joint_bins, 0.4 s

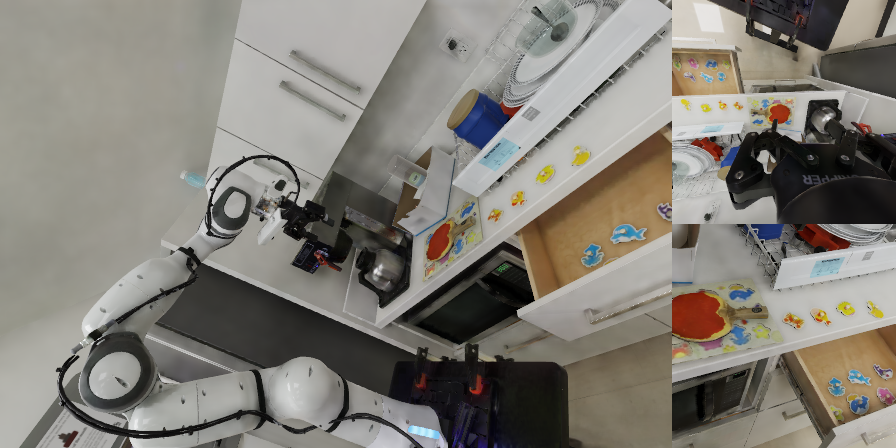R joints 8 -30 -3 -134 8 110 -14, 415 68 427, 8 19 -98, -27 95 16, 87. Camera -26 -774 567, 49 86 -16, 31 -34 -89

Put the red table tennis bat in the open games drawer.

130 142 122 125 128 143 97 168
